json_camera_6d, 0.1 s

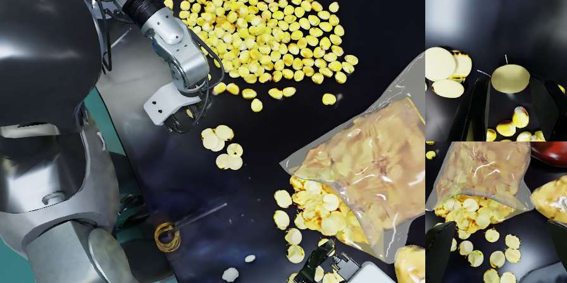R 195 176 491, 56 -36 75, 72 66 -22, 82. L -39 -67 726, -2 31 95, -56 -79 25, 33. Camera 704, 0 -32 -95
{"right": {"position": [0.195, 0.176, 0.491], "rotation": [0.415, -0.661, -0.625, 0.718, 0.660, -0.221], "gripper": 0.082}, "left": {"position": [-0.039, -0.067, 0.726], "rotation": [-0.827, 0.530, -0.190, -0.563, -0.788, 0.249], "gripper": 0.033}}

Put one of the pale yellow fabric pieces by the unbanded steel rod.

{"right": {"position": [0.195, 0.176, 0.491], "rotation": [0.415, -0.661, -0.625, 0.718, 0.659, -0.221], "gripper": 0.082}, "left": {"position": [-0.099, -0.085, 0.733], "rotation": [-0.859, 0.480, -0.176, -0.511, -0.814, 0.276], "gripper": 0.026}}
